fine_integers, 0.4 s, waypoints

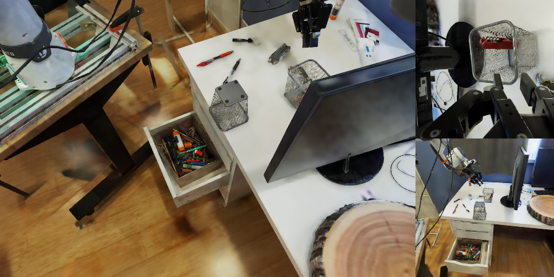R 514 523 154, 55 -44 -71, -65 31 -69, 28. Camera 680 -92 681, -30 35 -89, 75 67 1
51429,52334,15364,-13470,23157,-10319,2837

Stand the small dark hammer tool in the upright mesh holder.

50285,53565,15358,-18475,20072,-11650,2765
